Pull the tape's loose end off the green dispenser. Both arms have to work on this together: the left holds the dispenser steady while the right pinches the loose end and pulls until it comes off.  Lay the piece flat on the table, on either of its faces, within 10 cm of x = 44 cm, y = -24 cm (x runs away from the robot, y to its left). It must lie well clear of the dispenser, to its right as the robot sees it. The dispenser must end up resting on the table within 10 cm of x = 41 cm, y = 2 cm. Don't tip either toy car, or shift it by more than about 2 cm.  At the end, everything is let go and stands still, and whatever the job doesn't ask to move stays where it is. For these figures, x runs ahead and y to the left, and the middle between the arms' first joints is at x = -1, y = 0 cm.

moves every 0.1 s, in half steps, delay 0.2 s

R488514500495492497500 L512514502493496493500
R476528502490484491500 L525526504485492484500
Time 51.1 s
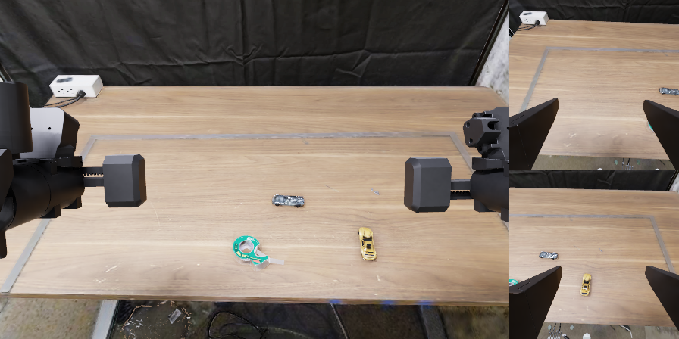C546 R567586330499564577600500501086 L443586334501563577600499500087

R456552503483468484491 L546548509473484472500
R442570503479458481491 L558564511466478465500
R434576503477452481492 L567572513462474464500
R434576503479450481500 L565572514460472466500
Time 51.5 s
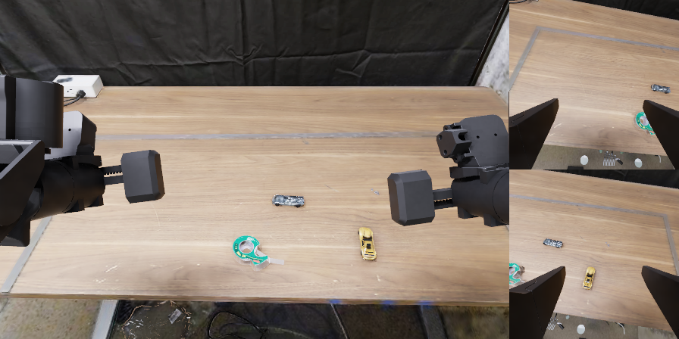C546 R561593331492570571598494516076 L449593335505572569599486508087

R434574503481448485490 L567570513458470468500
R436576502482448487500 L565570512457468471500
R434576503484448488489 L565570512457466473500
R436576502486446490500 L567568513457466475500
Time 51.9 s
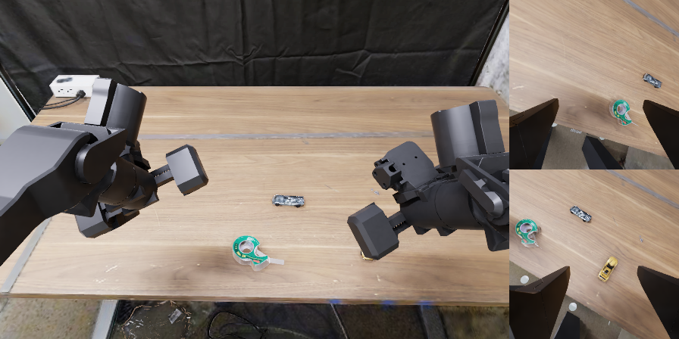C546 R548608331479581554585489551064 L463608337511588547589470534087

R436574502487444492489 L567568513456466479500
R434576503487444494500 L567568511454464481500
R434572505489446498490 L567570511455464485500
R436574504490444500500 L567570511456464489500
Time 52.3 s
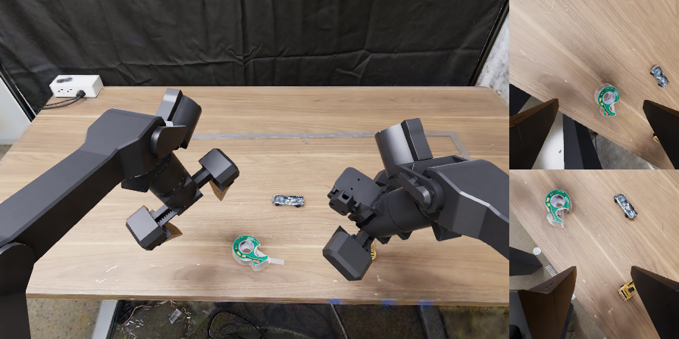C546 R537622331468587537563491577056 L474621339517595525575471560087

R444564503492452501492 L557560511460468492500
R452552502494460503500 L548550508465472496500
R468534503496474503500 L532532507477482498500
R478522504498482502500 L523520504486488498500
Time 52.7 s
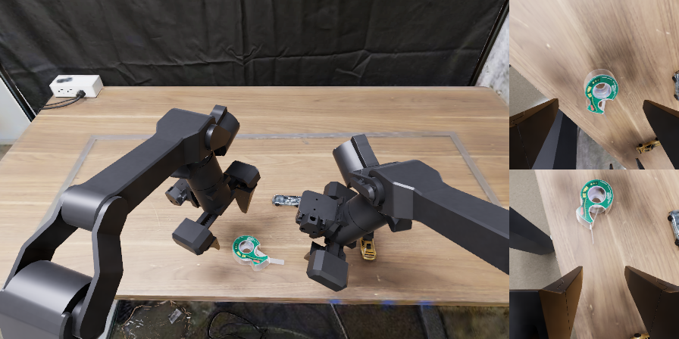C546 R524637332458589516530497595043 L487635341521598500555488583087

R490510502500490502500 L511508502494494499500
R496504501
hold
hold
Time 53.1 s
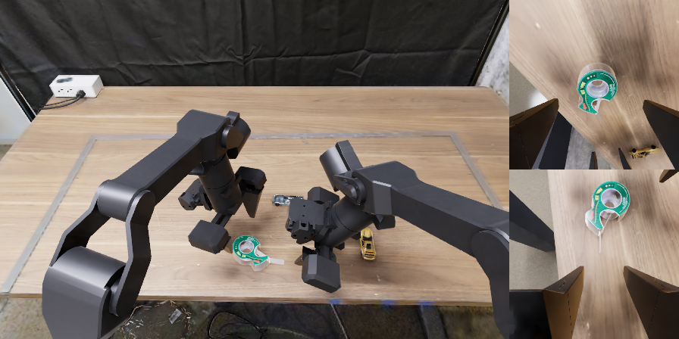C546 R519642332454589509517499599040 L492640342523597490546498589087

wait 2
L500512498
L503522493
L507536491
L511544490
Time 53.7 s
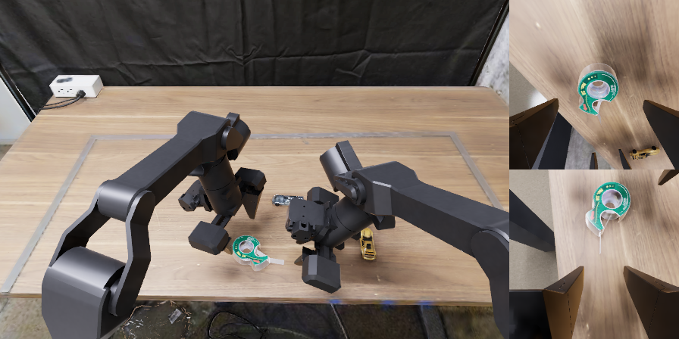C546 R519642332454588509516499599040 L492641342523597490546498589087

L507540493500502500500
L505532495
L506522497
L504518497
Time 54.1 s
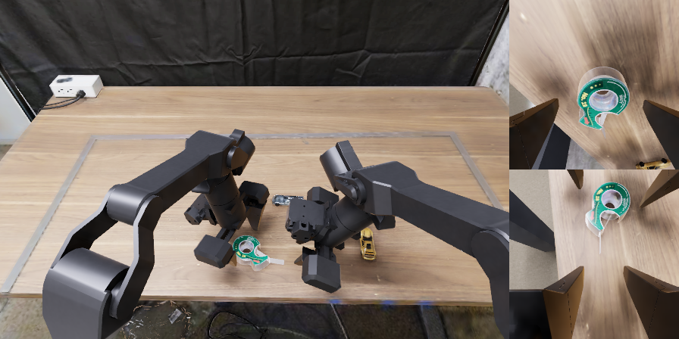C546 R519642332454588509516499599040 L494649340522597490547498588087

L504514497
L502508500
L500504500500500500491
L500502500500500500491
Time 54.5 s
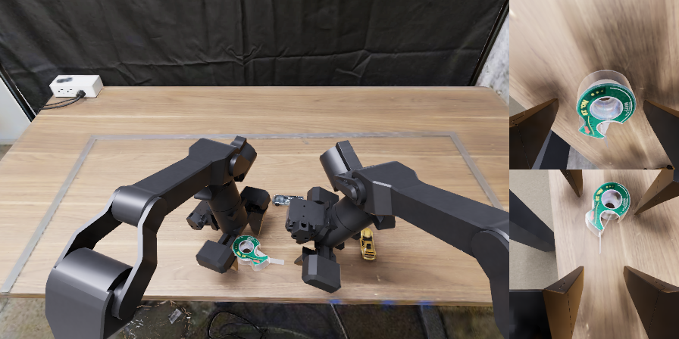C546 R519642332454588509516499599040 L494652339522597490547498588087

L500502500500500500482
L500500500500500500482
L500498500500500500482
L500502498500500500482
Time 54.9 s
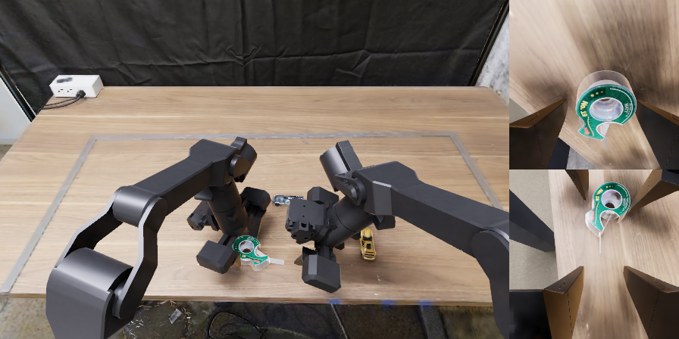C546 R519642332454588509516499599040 L494653339522597490547498588062

L500502500500500500491
L500500500500500500482
L500500500500500500482
L500500500500500500491
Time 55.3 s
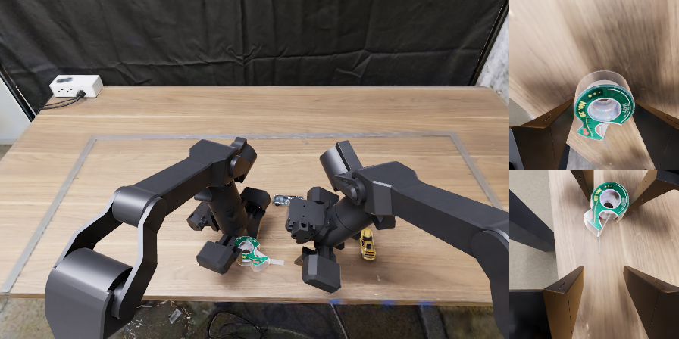C546 R519642332454588509516499599040 L494653339523597490547498588052

L500500500500500500491
L500498500500500500491
hold
hold
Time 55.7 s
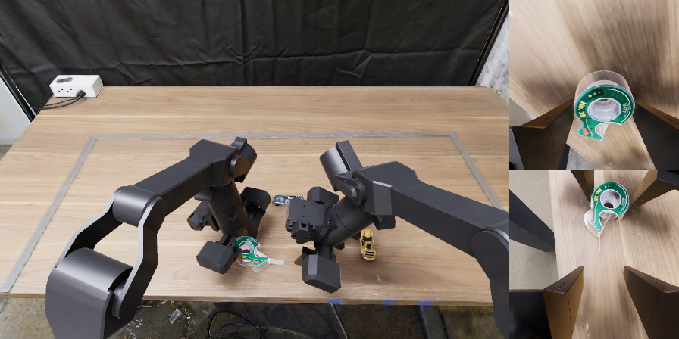C546 R519642332454588509516499599040 L494653339522597490547498588052

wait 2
R490510502500500500495
R482520501500502500495
R472532503500502500490
R468540503
R470536503500500500492
R476530502
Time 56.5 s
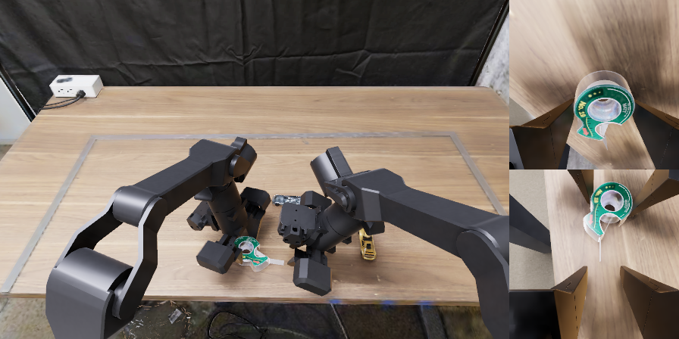C546 R515646333454588509517499598028 L494653339522597490547498588052

R484522501498500500495
R488516500
R492510501
R494506501
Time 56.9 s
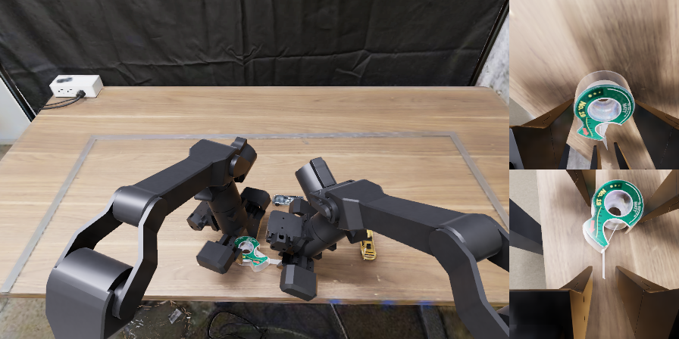C546 R511651333454588509517499598023 L494653339522597490547498588052

R498504502
hold
hold
hold
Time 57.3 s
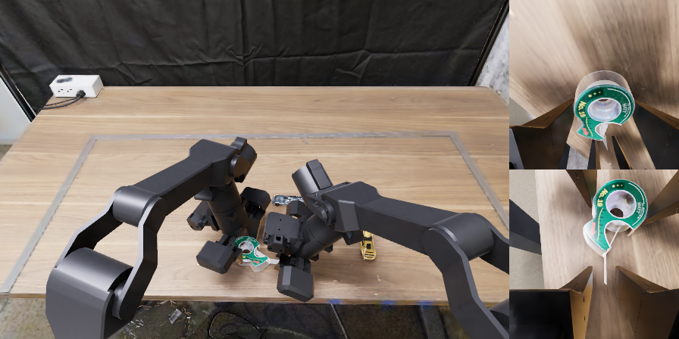C546 R510653333454588509517499599023 L494653339522597490547498588052

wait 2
R500500500500500500487
R500500500500500500487
R500500500500500500488
R500500500500500500494
hold
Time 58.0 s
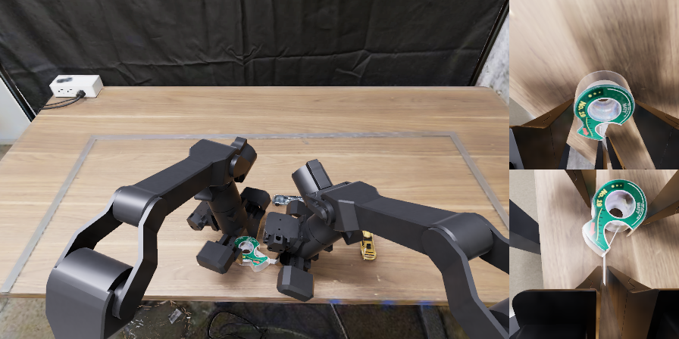C546 R510653333454588509517499598003 L494653339522597490547498588052

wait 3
R504500499
R504500499
R510502496
R512500498
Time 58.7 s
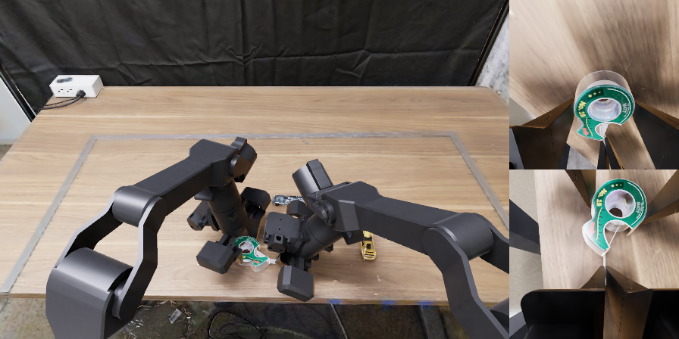C546 R510653333454588509517499598000 L494653339522597490547498588052

R517500495
R521496494
R526492496
R528490496
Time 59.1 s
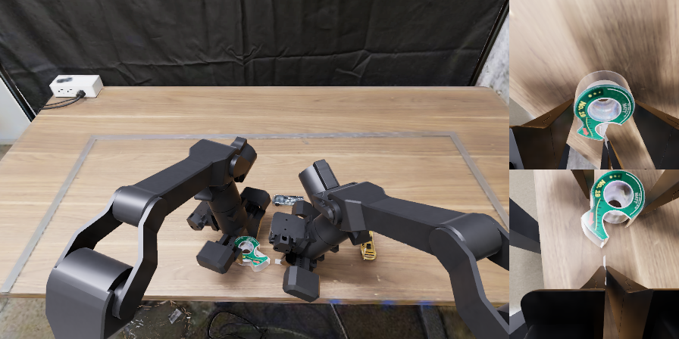C546 R513653333454588509518499598000 L494653339522597490547498588052

R524490496
R517492495
R508496497
hold
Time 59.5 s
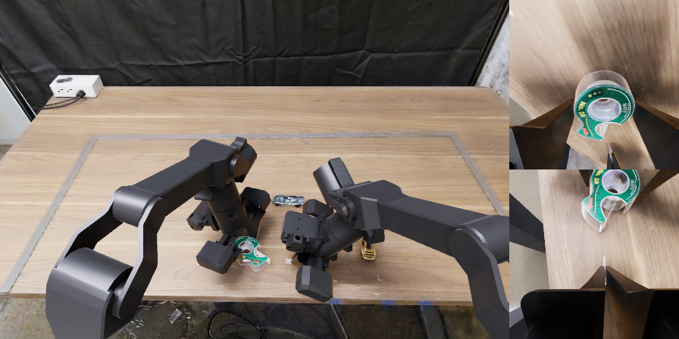C546 R518651332454588509518499598000 L494653339522597490547498588052

hold
hold
R517490505504500497500 L500500500500500500519
R533478513508502497500 L500500502500500500519
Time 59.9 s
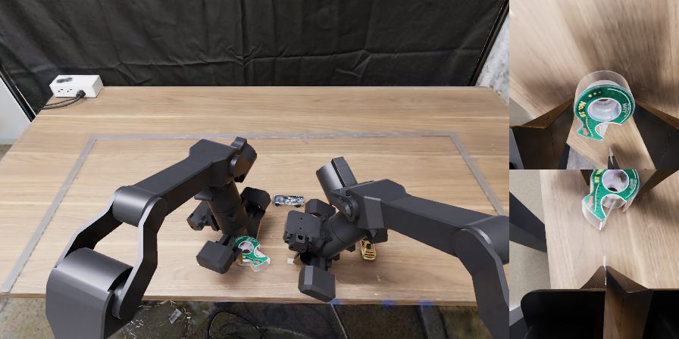C546 R519650332454588509518499598000 L494653339522597490547498588052

R563468526517502493500 L500500500500500500530
R580462534526504488500 L500500500500500500513
R593466536528504485500 L500490500504500497508
R595470537528504483500 L500476502508500497500
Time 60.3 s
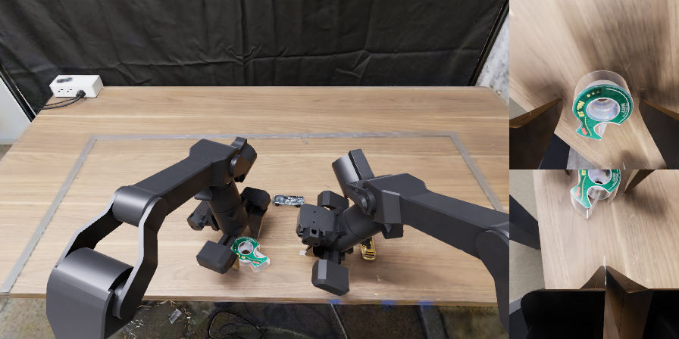C546 R527646335457589516519491598000 L494653339522597490547498588083

R598478539528504485500 L495454497513500492500
R598482539528504483500 L491436493518500489500
R596492539528504483500 L481434483520500489500
R598498539528504483500 L476436476521500491500
